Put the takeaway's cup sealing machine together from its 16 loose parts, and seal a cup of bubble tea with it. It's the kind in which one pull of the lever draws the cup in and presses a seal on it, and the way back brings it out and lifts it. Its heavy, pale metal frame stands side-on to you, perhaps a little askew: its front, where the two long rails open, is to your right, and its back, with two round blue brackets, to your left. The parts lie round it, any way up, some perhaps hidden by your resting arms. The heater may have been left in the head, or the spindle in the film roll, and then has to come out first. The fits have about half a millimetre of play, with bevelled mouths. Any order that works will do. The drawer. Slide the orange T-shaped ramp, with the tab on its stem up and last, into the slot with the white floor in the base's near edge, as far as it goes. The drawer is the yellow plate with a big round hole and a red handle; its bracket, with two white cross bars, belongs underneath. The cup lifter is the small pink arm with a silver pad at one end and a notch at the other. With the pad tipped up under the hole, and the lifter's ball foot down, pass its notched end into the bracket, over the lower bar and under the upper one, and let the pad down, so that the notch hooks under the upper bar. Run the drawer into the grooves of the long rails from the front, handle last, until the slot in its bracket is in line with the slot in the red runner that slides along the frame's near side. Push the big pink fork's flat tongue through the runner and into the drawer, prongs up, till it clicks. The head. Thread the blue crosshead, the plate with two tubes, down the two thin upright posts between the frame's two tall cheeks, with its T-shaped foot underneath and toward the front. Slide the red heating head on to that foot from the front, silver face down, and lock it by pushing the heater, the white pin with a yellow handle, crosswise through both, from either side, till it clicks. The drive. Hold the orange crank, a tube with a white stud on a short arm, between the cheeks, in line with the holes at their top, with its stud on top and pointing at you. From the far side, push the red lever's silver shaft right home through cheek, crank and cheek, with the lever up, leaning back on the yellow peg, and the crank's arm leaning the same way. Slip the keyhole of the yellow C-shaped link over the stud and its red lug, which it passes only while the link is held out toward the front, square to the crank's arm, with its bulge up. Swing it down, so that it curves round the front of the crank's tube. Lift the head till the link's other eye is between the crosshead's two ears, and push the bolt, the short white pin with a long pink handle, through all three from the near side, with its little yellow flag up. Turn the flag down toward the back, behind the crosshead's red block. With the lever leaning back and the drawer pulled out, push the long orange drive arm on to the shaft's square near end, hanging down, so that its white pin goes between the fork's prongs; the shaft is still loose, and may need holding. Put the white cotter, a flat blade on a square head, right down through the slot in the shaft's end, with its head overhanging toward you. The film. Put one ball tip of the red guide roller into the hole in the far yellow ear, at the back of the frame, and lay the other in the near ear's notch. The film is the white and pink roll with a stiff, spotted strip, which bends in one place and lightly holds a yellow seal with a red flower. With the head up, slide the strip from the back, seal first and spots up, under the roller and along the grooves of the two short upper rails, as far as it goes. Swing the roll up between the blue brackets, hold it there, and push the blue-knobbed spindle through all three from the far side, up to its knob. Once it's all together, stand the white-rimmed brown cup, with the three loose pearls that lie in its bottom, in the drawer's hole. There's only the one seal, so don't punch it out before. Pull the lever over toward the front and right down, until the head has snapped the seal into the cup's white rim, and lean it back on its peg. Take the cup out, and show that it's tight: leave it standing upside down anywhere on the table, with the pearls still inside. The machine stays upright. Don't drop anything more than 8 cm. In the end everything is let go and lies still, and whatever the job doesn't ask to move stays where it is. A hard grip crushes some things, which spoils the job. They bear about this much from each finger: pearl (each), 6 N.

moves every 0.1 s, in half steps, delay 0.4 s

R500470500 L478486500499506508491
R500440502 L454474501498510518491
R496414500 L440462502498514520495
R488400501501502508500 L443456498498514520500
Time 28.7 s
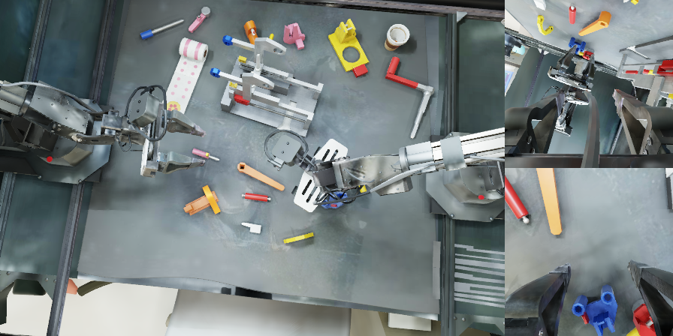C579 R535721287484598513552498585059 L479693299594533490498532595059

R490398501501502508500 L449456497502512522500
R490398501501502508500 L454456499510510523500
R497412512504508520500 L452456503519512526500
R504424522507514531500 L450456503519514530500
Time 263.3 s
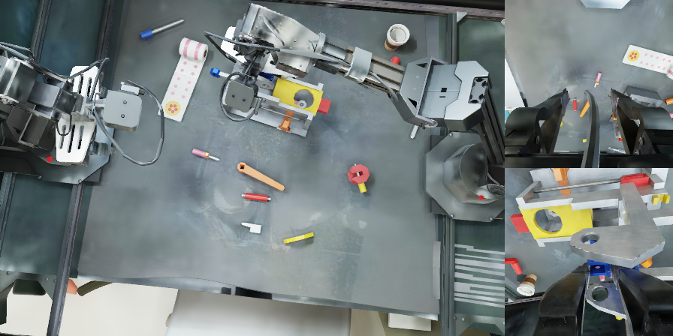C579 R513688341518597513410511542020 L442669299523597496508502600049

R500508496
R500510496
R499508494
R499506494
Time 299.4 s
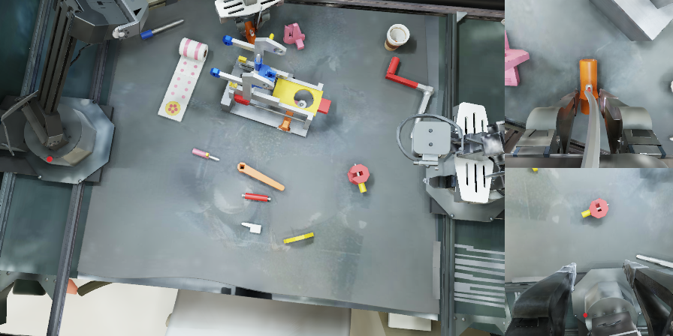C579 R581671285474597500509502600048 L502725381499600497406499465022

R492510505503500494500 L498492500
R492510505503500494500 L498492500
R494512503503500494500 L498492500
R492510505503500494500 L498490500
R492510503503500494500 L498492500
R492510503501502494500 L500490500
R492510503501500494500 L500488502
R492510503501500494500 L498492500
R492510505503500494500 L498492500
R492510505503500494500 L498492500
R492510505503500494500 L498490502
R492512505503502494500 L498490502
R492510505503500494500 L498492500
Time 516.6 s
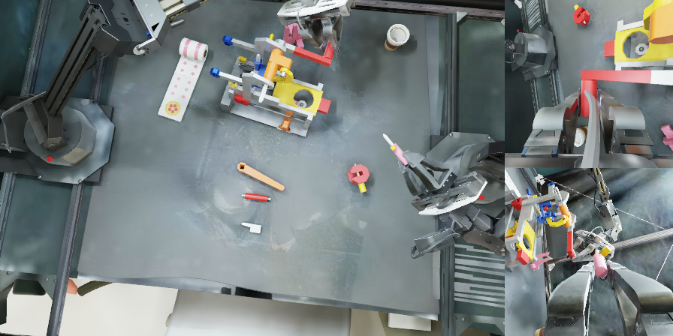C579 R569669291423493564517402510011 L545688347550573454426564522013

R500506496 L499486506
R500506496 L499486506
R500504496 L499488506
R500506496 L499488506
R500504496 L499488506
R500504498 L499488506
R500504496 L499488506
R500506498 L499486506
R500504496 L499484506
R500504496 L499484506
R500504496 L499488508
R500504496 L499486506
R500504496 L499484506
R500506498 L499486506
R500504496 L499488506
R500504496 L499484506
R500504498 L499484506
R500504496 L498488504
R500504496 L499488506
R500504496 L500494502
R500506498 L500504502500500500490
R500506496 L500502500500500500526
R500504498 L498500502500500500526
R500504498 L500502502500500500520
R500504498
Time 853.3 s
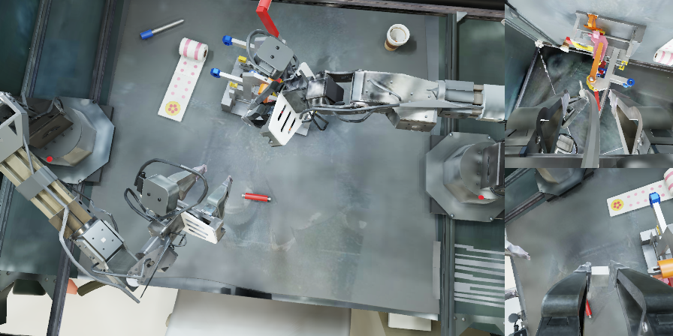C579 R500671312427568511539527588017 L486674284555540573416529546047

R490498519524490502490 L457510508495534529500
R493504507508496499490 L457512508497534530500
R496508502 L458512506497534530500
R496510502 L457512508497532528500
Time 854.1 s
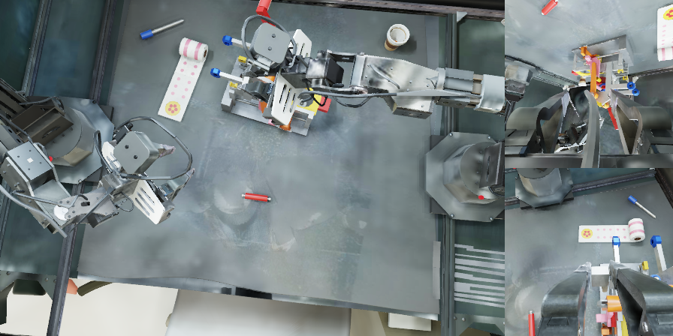C579 R499667323424562522528500596017 L471672289563564544437508578047

R496506500 L461514510497530530500
R496506500 L461514510497530530500
R496504500 L461512508497530532500
L461512508495530533500
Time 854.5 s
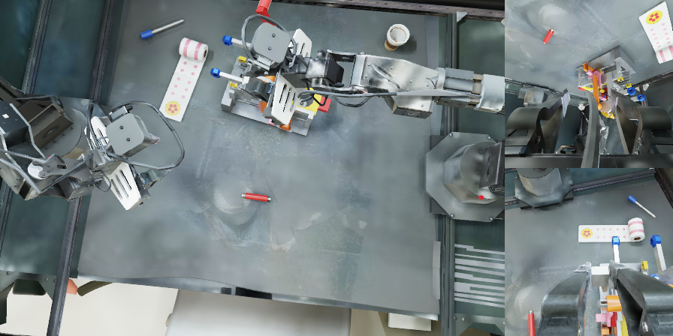C579 R499667323425562522528500596017 L463671292558576529454502589047

L460510506495530533500
L462506506493530531500
L480504498494518521500
L484502498494514519500
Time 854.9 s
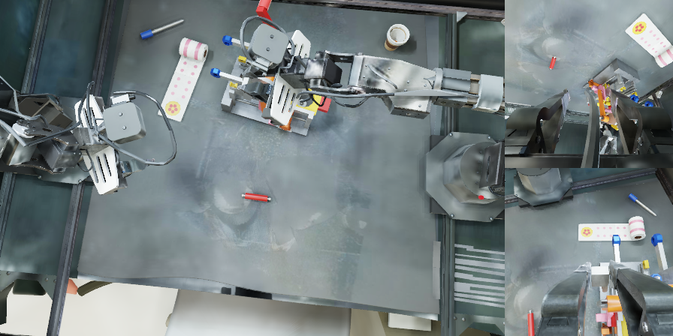C579 R499668323425562522528500596017 L455671295549586516474497597047

R498496500 L483502496496518521500
L484502498496516521500
L493502495497510514500
L495502492497508512500
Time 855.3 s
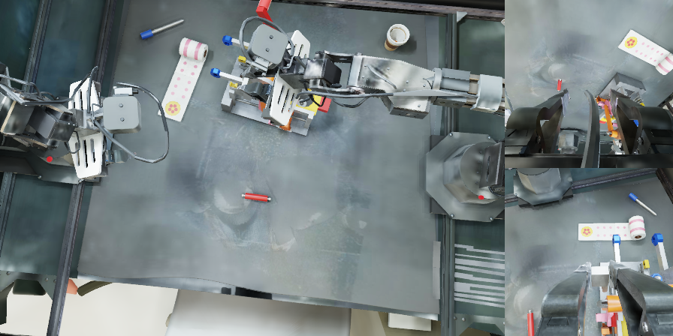C579 R499669323425563522528500596017 L448672297538592507490497599047

L497502494497510512500
L496502496497508512500
L496502496497508512500
L495502494497510512500
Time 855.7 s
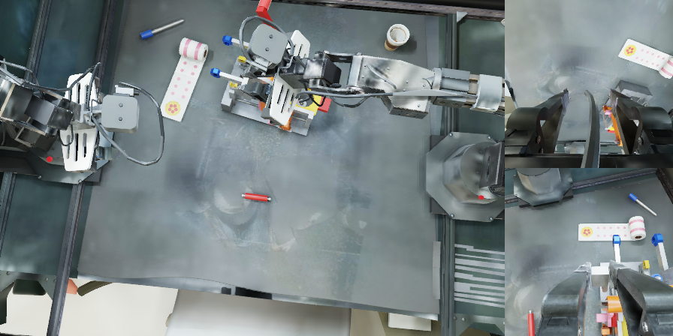C579 R499668323425562522528500596017 L444671298531595502499498600047

L497502494497510512500
L501502494497504510500
L507502491497500506500
L511502491
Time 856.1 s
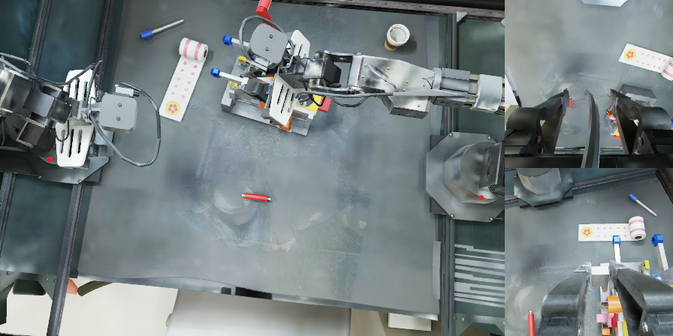C579 R499668323425562522528500596017 L442671299526597499506499600047

L511504491
L511504491
L511504491
L511504491
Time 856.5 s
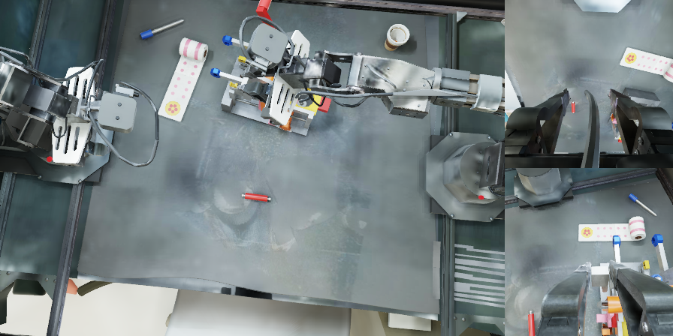C579 R499668323425562522528500596017 L440671299524597498508500600047

L511504489
L513504491
L511504491
L511504491
L511506489
L513504491
L511504489
L511504491
L513506491
L511504489
L513504489
L511506489
L513504489
L513504491
L511504491
L511504489
L511504489
L511506489
R502506498 L511504489
R504510500 L513504489
R508516499500502498490 L511504491
R510518499 L511504491
R510518499498502498490 L511506489
R510516497 L511504489
R512516497 L513504491
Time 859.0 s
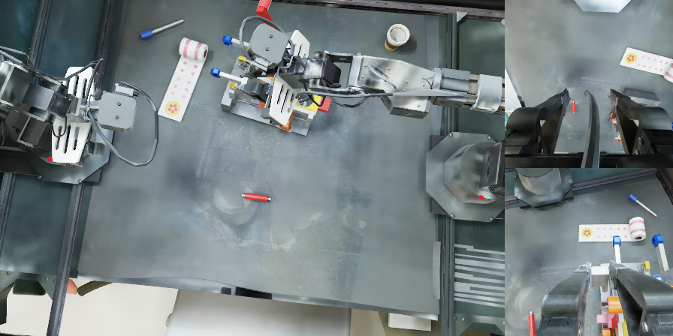C579 R499669323425562522529501596017 L440671300524597498508500600047

R512514499 L513504491
R512512499498502498490 L511504489
R510506501 L513504489
R508504499 L513504489
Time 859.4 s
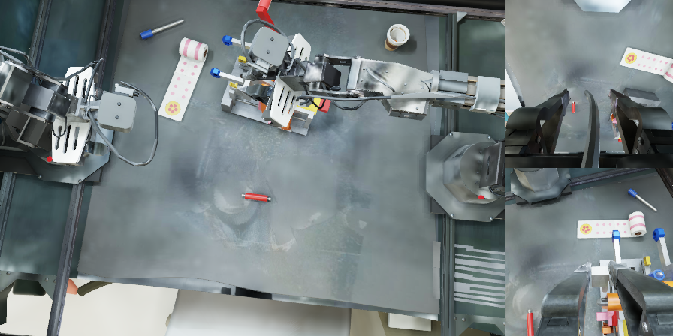C579 R500672323426563522530501595017 L440671300524597498508500600047

R508500501 L513504491
R508500501 L513504491
R506502499 L511504491
R506500499 L511504489
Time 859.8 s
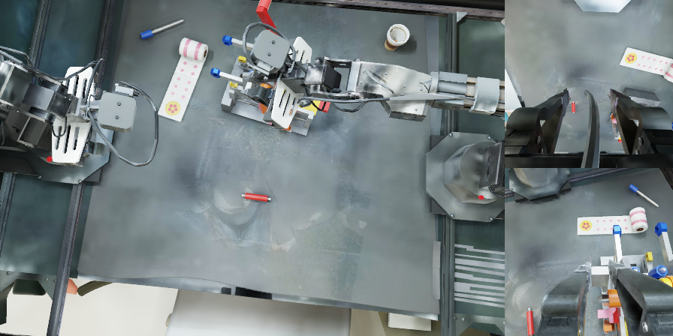C579 R500673323426564522530502595017 L440671300524597498508500600047

R506502499 L511504489
R506500499 L513504491
R506498501 L511504489
R506500499 L511504491
R506498499 L513504489
R506498499 L511504489
R506500499 L513504489
R506500499 L511506489
R504500500 L511504491
L511504491
L511506491
L511506489
L513504489
L513504489
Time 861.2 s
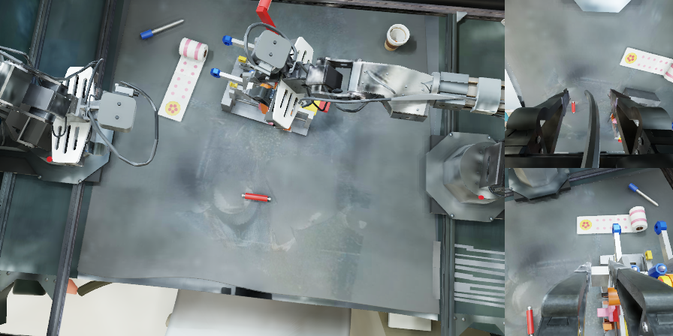C579 R501673323426564522530502595017 L440671300524597498508500600047

L511504489
L511504489
L511506491
L511504489
L513504489
R502506500500500500506 L511504491
R506510499 L511504489
R506510497 L513504489
R504512498 L511504489
R504512498 L511504491
R502510498 L511504489
R504510498 L511504489
R504512498 L511504489
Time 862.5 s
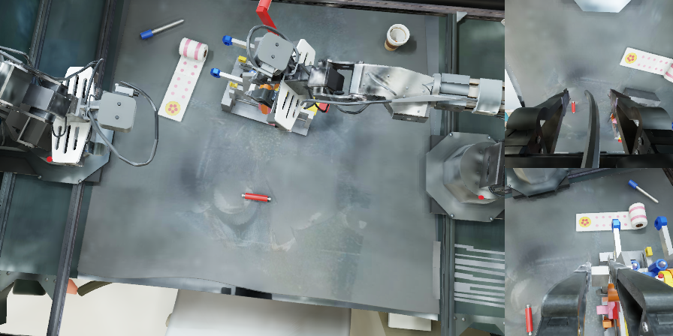C579 R502675323427564523531502595017 L440671300524597498508500600047

R504512498498498502500 L511504489
R504512498 L511504491
R504512500 L513504489
R504514498 L513506491
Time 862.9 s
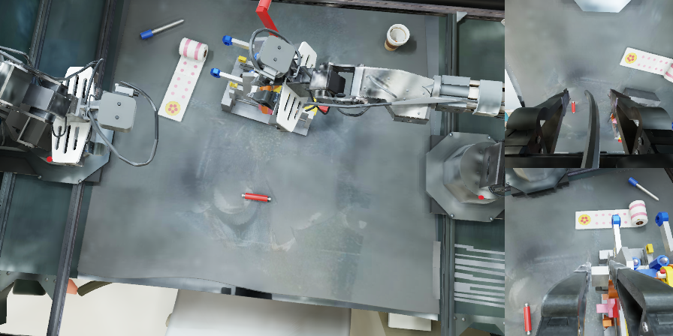C579 R503677323427564523531502595017 L440671300524597498508500600047

R504514498502498498500 L511504489
R504516498500498496500 L511504491
R506520495 L511504489
R506518497 L511504491
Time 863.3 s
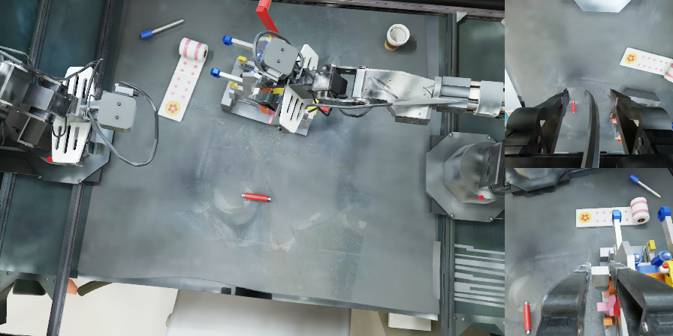C579 R504679323426564522531503595017 L440671300524597498508500600047

R504518496 L511504489
R504518498 L511504489
R504518498 L511504491
R504518498 L511506489
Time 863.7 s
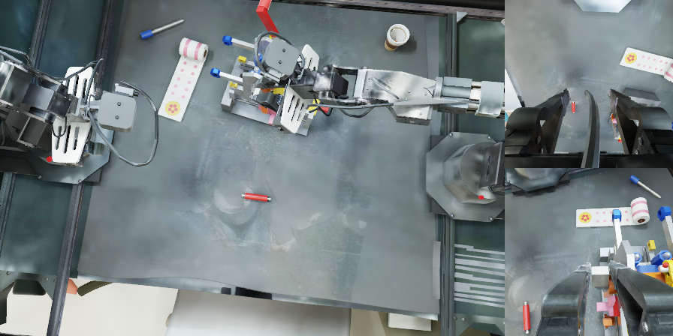C579 R504679323425563522530503595017 L440671300524597498508500600047

R504518498 L513504491
R504518498 L511504491
R504518498 L511504489
R504518498 L511504489
R504518498 L511504491
R504518498 L511504491
R504518498 L511504489
R504516498 L511504489
R502516496 L511506489
R504516498 L511504489
R504518498 L511504489
R504518498 L511504489
R504516498 L511504489
R504516498 L511504489
R504516498 L511504489
R504516498 L509506493
R504516498 L508502495
R502516496 L506500497
R504516498 L504500498
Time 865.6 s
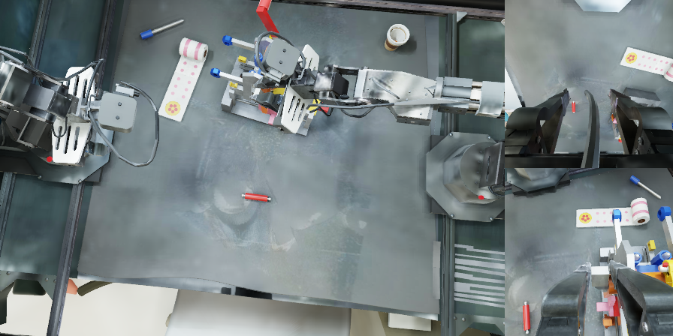C579 R504679323425563522530503595017 L441671299523597498508500600047

R504516498
R504516498
R502508498500500498500 L504500500
R500500500500500500500
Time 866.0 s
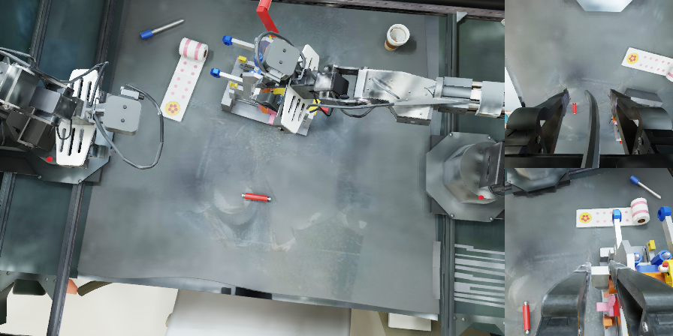C579 R504679323425563522530503595017 L441671299522597497509501600047

R500500500500500500514
R500502500500500500512
R498500500500500500507
R498496500
R496496500
R496494500
R496492500
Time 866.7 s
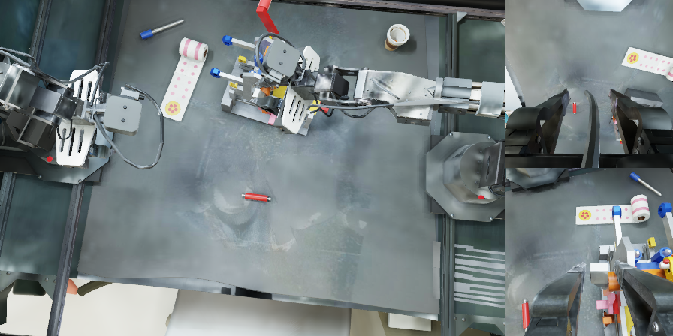C579 R505680322426564522530503595028 L442671298522597497509501600047

R494494499
R494492501
R496494500
R496492500
R494494501
R494494501
R494492501
R494494501
R494494499
R496492500
R496492500
R496494500
R494492501
R496492500
R496494500
R496494500
R494492501
R496494500
R496494500
R496494500
R496494500
R496494500
R496494500
R496492498
R508488497
R518480494
R523476492 L523518492500502504491
R525484491 L545536483501502506491
R523490490 L560548478501500508494
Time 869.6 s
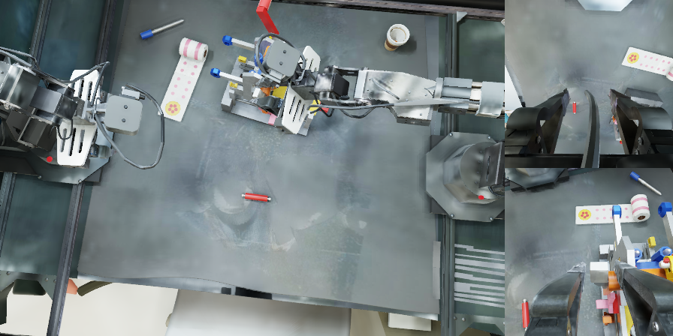C579 R505680322426564522530503595028 L442671298522597497508501600047

R517494492 L543536484
R534500480499496492520 L543536486500502504500
R553502471499494486520 L551542483500502504500
R567504463496494482511 L560548480501502506500
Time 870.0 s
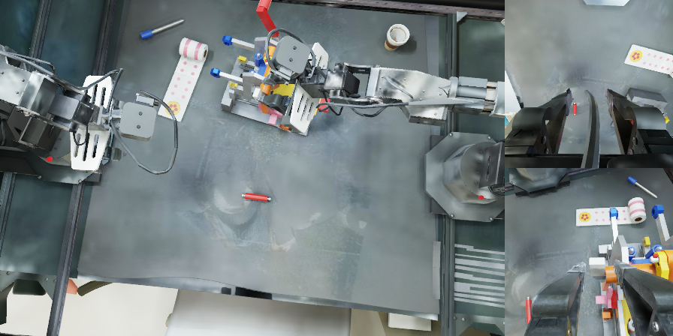C579 R509675322425563522531503595028 L448676296519598498508501600039

R549504469497494486500 L545530485
R551508465496494484500 L545530485498500504500
R560512460496492480500 L552536481498502504500
R572508455496490478500 L562542478500502504500
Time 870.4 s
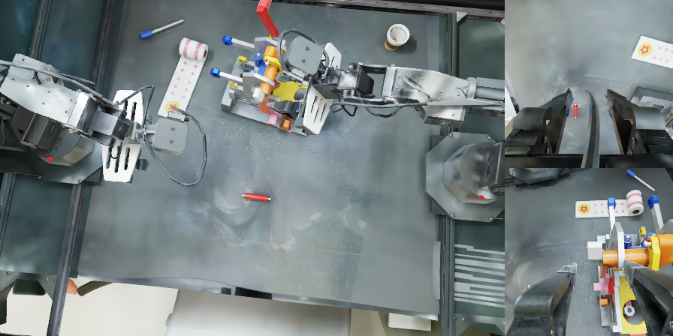C579 R516674319428567521530502596048 L457684293515599499509500600039

R553510465496492484500 L545528483
R553510467496494484500 L545530485500502502500
R560510462496492480500 L553534483498502504500
R572512455496490476500 L562540478498502504500
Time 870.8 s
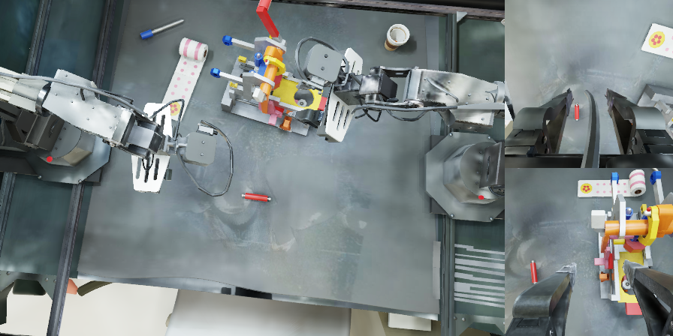C579 R526673314434573517526501596048 L466691290511599499509500600039

R553514465496492482500 L543526484
R555514464496492482500 L545528483500500502500
R562514462496492480500 L552532481500500504500
R572512457496490476500 L562540478500502504500
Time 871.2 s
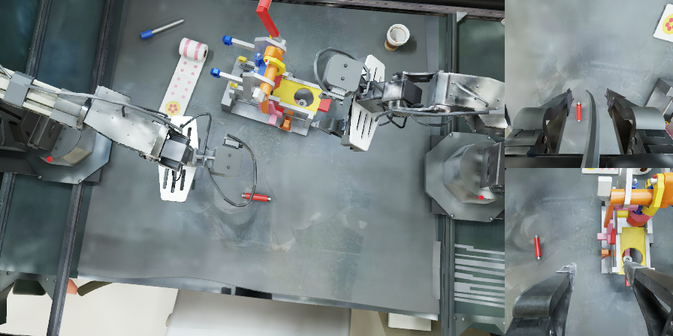C579 R536672309440579514523501597048 L475698287508600499510500600039

R553514467498492482500 L545524483
R555516466498492480500 L545524485498502502500
R563516464496492478500 L553528483
R572514459496492476500 L562534480498500504500
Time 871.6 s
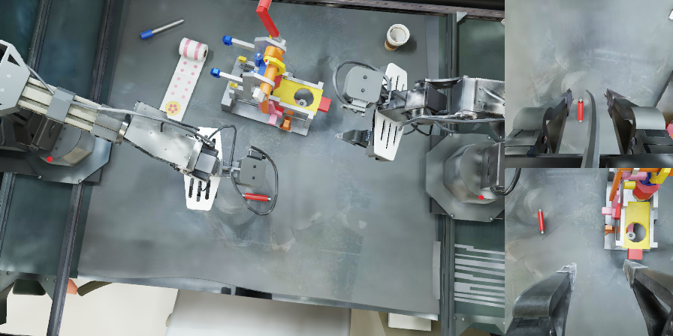C579 R547672304446584510520501598048 L483705284504600500510500599039

R553514469496494480500 L547520483
R553516469496494480500 L545520483498500502500
R563516466496492476500 L552526481498502502500
R570514461496492476500 L558528480498502502500
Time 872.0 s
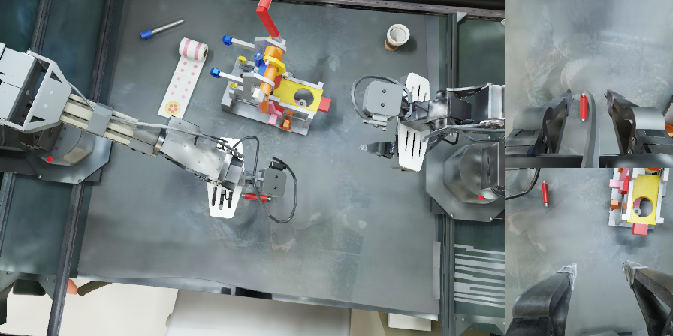C579 R557671298454588507516500599048 L492713281501600500511500599039

R555514468498494478500 L545516485
R546516473498494480500 L523500494
R542516476498494482500 L510488497
R538516478498496484500 L504482500
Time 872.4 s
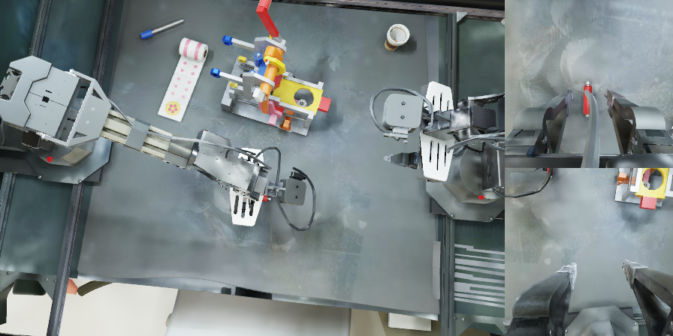C579 R567671293462592504513501599048 L501720278497600500511500599039

R532514481498496484500 L502482498
R527514485499496486500 L502482500
R523514488499496486500 L502482500
R519514488499496488500 L502482500
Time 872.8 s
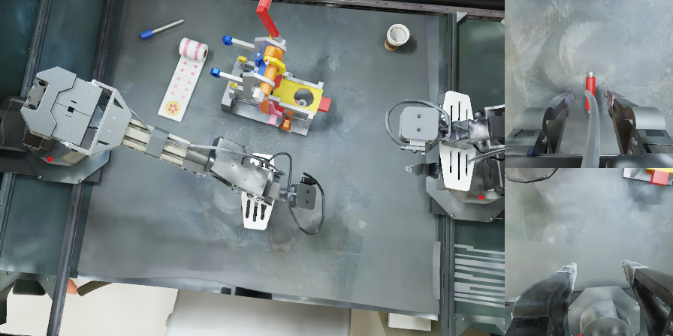C579 R574671289467594502510502599048 L504722277496600500511500599039

R517516488501498488500 L502482500
R517516488499496488500 L502482500
R517514488499496488500 L502482498
R515514492501498488500 L504484500
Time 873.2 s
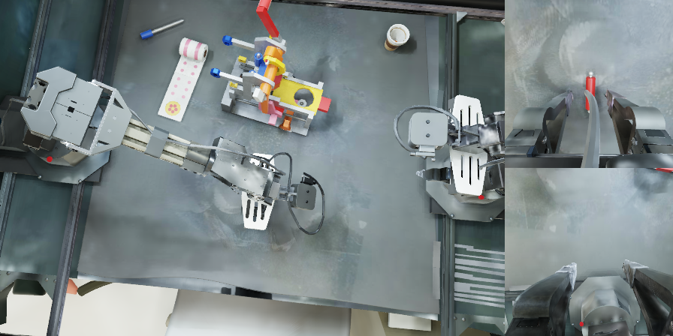C579 R578671288471596501509502600048 L504722277496600500511500599039

R509514493501498490500 L504484500
R506516495501498490500 L502488500
R502514496501498492500 L502488500
R502514496501498492500 L502488500
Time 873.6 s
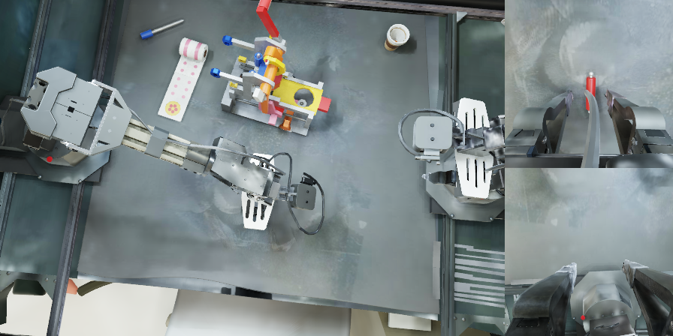C579 R581671287473596500508503600048 L504722277496600500511501599039

R504514498501498492500 L502488500
R502514498501498492500 L502492498
R504514498501498492500 L502494500
R502514498501498492500 L502494500
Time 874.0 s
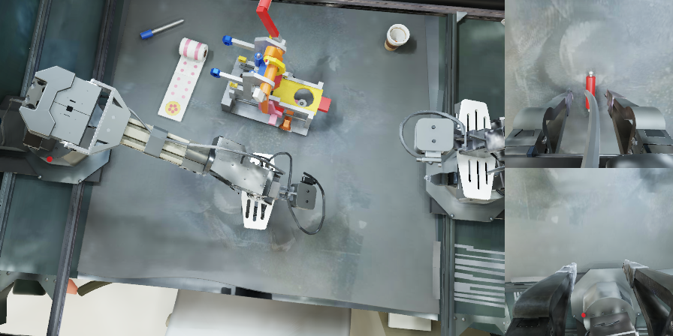C579 R581671286473596500508503600048 L504721277497600500511501599039

R502516498501498492500 L502494498
R502514498501498492500 L502494498
R502514498501498492500 L500494498
R502514498501498492500 L502494498
R502514498501498492500 L502494498
R502514498501498492500 L502494498
R502516498501498492500 L502494498
R502516498501498492500 L502494498
R502514498501498492500 L500496498
R502514498501498492500 L502494498
R502514498501498492500 L502494498
R502514498501498492500 L502494498
R502514498501498492500 L502494498
R502514498501498492500 L502494498
R502514498501498492500 L500496500
R502514498501498492500 L502494498
R502514498501498492500 L502496498
R502514498501498492500 L502496498
R502514498501498492500 L502496498
R502514498501498492500 L500502498
R502516498501498492500 L502508500
R502514498501498492500 L500510498
R502514498501498492500 L498516500
R502514498501498492500 L496522498
R502514498501498492500 L494522501
R502514498501498492500 L490528501503498506500
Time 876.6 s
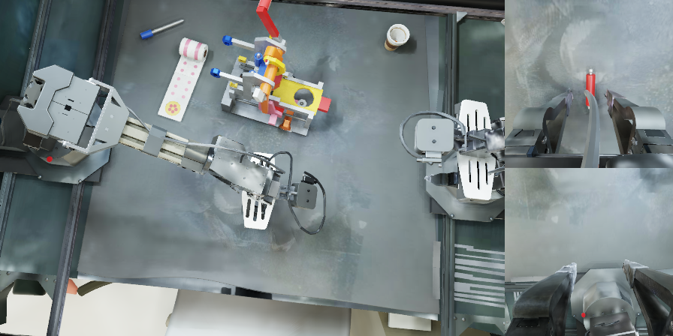C579 R581671286473596500508502600048 L504721277498600499511501599039

R502514498501498492500 L490532501503498506500
R502514498501498492500 L488534501503500506500
R502514498501498492500 L488536501503500506500
R502514498501498492500 L486540501503500508500
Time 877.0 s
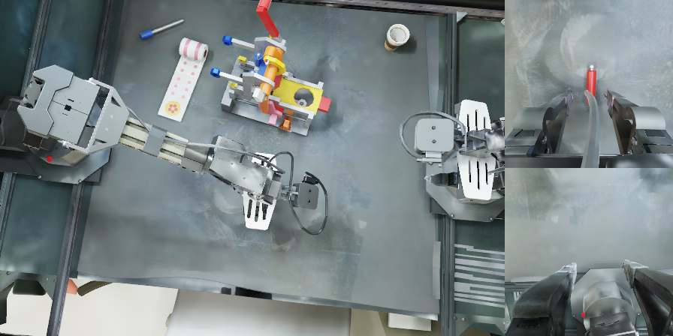C579 R581671286473596500508502600048 L506721277500600498511502599039

R502514498501498492500 L488538503503498508500
R502514498501498492500 L486538501503498508500
R502514498501498492500 L488538501503498506500
R502512498499498494500 L486538501503500506500
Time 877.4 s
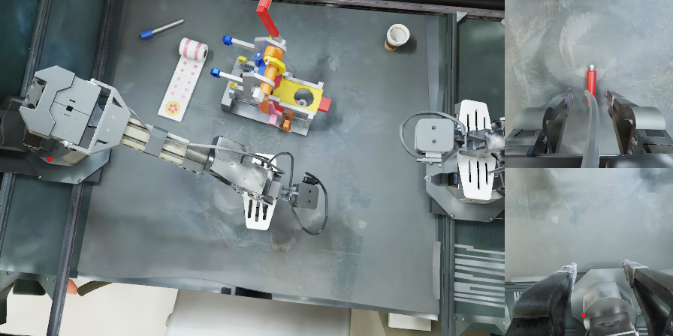C579 R581671286473596500508502600048 L506723277500600498511502599039

R502512498499498494500 L486538501503500506500
R502512498501500494500 L486540501503500506500
R500510498 L486538501503500506500
R500508498 L486532501503500508500
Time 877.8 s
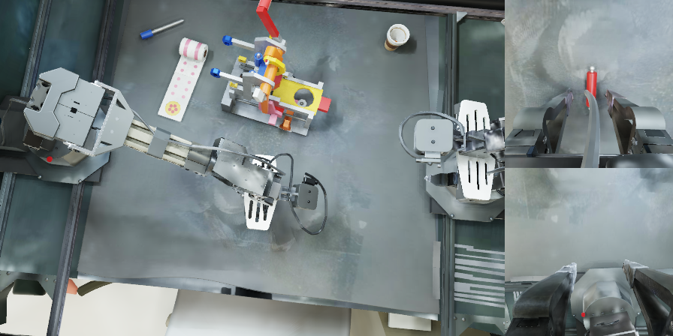C579 R581671286474596500508502600048 L506725277500600499510501599039

R500508498 L486528503503498508500
R500510500 L486524501503500506500
R500510500499498494500 L488524501503500506500
R500510498499498494500 L488524501503500506500
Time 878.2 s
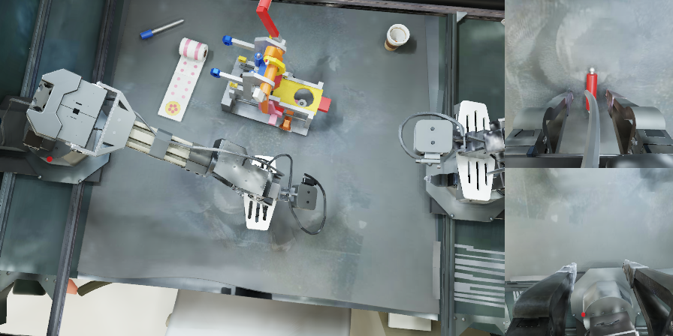C579 R581671286474597500508502600048 L506727277500600499510501599039

R500510498 L486522501503500506500
R500510500 L486524501501500506500
R500510500 L486524501501498506500
R500510500 L484524502503500508500
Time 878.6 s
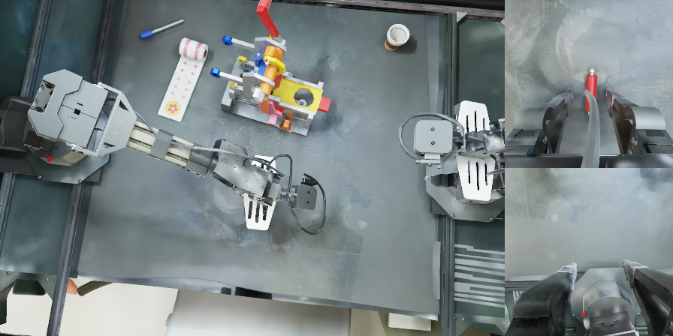C579 R581671286474597500507502600048 L506727277500600499510501599039

R500510500 L488522501503500506500
R500510500 L488522501503500506500
R500510500 L488522501503500506500
R500508500 L488522501503500506500
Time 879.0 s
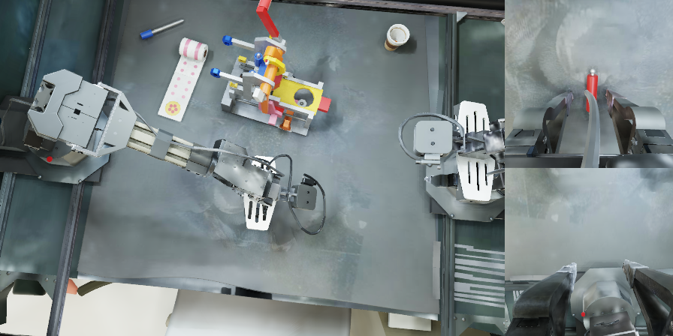C579 R581671286474597500507502600048 L506727277500600499510501599039

R500508500 L488522501503500506500
R500510500 L488522503503500506500
R500510500 L488522501503500506500
R500510500 L490518501
R500510500 L490516499
R500510500 L490516501
R500510500 L490516501
R500510500 L490514501
R500508500 L488516501
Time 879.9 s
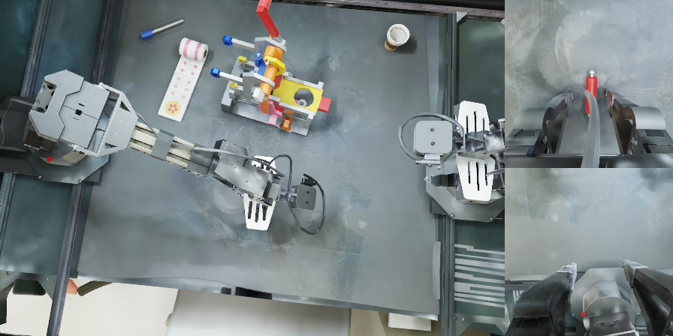C579 R581671286474597500507502600048 L505728277499600499510501599039

R500510500 L492512499
R500510500 L492512499
R500508500 L492510501
R500508500 L494510499
R500510500 L494510501
R500508500 L494510499
R500508500 L490514499
R500510500 L488518499
R500508500 L488516497
R500508500 L492512499
R500510500 L500500500500500500500
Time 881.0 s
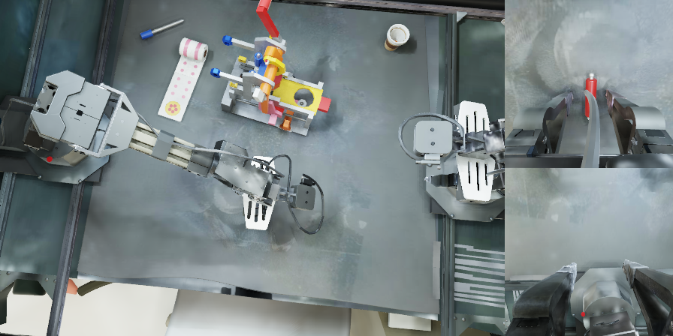C579 R581671286474597500507502600048 L505729277498600499510501599039

R500508500
R500508500
R500510500
R500510500 L500500498500500500462
R500508500 L500500498500500500462
R500508500 L500500498500500500477
R500510500 L498500498500500500490
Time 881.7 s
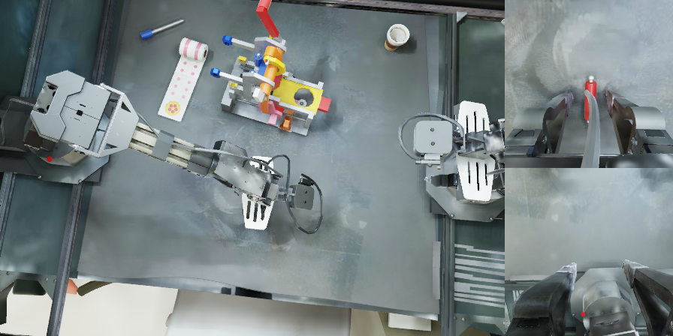C579 R581671286474597500507502600048 L504730277498600499510501599039

R500510500 L498500498500500500490
R500510500 L498500500500500500490
R500508500
R500508500
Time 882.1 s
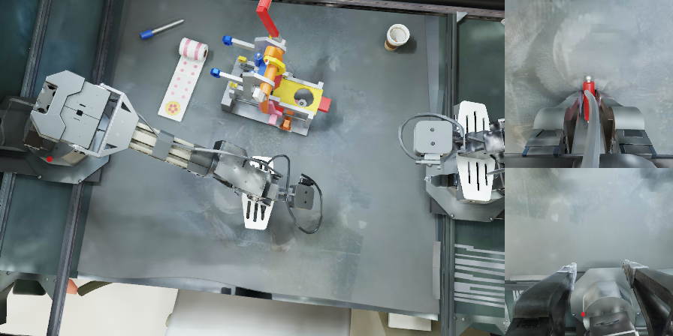C579 R581671286474597500507502600048 L504730277498600499510501600012

R500510500
R500510500
R500508500
R500508500
R500510500
R500510500
R500508500
R500510500
R500510500
R500508500
R500508500
R500510500
R500510500
R500508500
R500510500
R500508500
R500510500
R500508500
R500510500
R500508500
R500508500
R500510500
R500510500
R500508500 L500480498
R500508500 L500462500
R500508500 L487458489496492504490
R500510500 L476458478493482507490
R500510500 L454472466491474513490
R500510500 L440484460490470519490
R500510500 L453492469493482515490
R500510500 L449488471495482513490
